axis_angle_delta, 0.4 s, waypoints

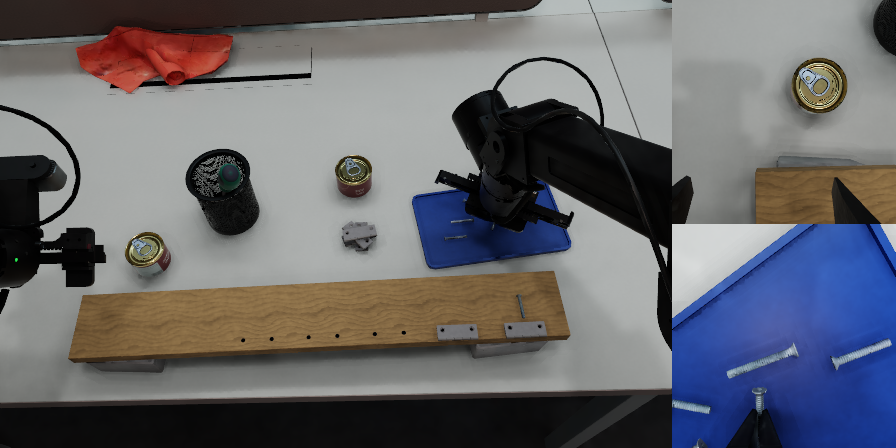R 424 -176 16, 24 -11 -96, -44 -90 0, 3. L 292 352 143, 48 0 -88, 1 -100 1, 66. Camera -3 -10 691, 53 7 -85, 3 -100 -7

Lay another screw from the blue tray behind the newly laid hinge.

right position: -0.4 -0.2 1.9; rotation: -0.22 0.98 0.04 1.0; gripper: 0.0
left gripper: 6.6
